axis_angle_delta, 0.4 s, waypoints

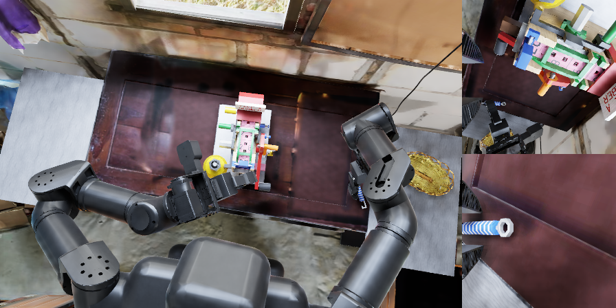R 350 -394 28, -47 -19 -86, 40 -92 -2, 35. L 298 -24 284, 36 -54 -76, 35 -67 65, 37. Camera 148 -8 1376, 19 3 -98, 16 -99 0

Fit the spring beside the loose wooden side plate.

right position: 0.0 0.1 0.0; rotation: 0.66 -0.40 -0.64 0.2; gripper: 3.5
left position: 0.0 0.0 0.0; rotation: -0.51 -0.85 0.14 0.8; gripper: 3.7
